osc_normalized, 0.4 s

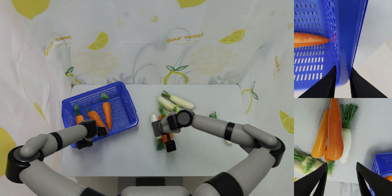R 331 -44 133, 18 7 -98, -29 96 2, 48. L 256 337 97, -21 28 -94, -91 -39 9, 21. Camera 35 24 1194, 39 0 -92, 1 -100 0

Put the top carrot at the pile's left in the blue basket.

[-0.015, -0.042, -0.091, -0.015, -0.006, 0.003, -0.09, 0.000, 0.000, 0.000, 0.000, 0.000, 0.000, 0.76]
